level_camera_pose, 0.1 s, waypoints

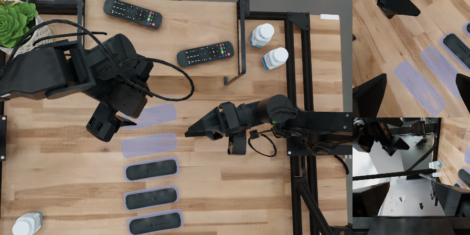R 92 653 20, -96 -2 -27, 2 99 -11, 78. L -26 640 70, 57 78 -26, -49 7 -87, 68. Camera 851, 9 99 8, 100 -9 0
R523663255404498473502599489078 L493660268557578474451507413068

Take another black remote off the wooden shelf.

R523659258407492465489599506079 L494653274556577470443509418068
